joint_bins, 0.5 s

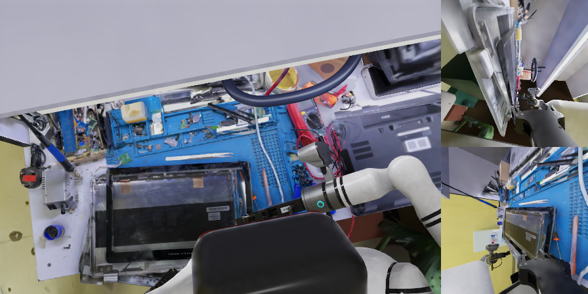R joints -14 101 -114 -101 -91 -75 173, 105 -31 69, -10 86 -50, 6 -50 -87, 42. L joints 41 -97 121 45 36 97 -108, 24 149 88, 57 -81 -12, 14 -5 99, 64. Camera 147 22 850, 15 -3 -99, -19 -98 0

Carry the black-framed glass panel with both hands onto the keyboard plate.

109 126 129 132 136 128 106 128 128 128 128 128 128 128 128 255
